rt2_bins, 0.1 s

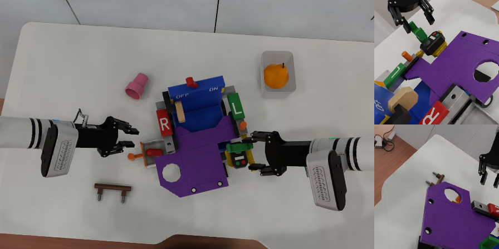R 329 -118 180, 14 72 -68, 84 28 47, 55. L 368 152 145, 14 -77 -63, -75 33 -57, 28. Camera 160 18 920, 30 1 -95, 2 -100 0

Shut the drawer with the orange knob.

0 128 119 136 127 129 128 18 123 134 117 133 155 149 135
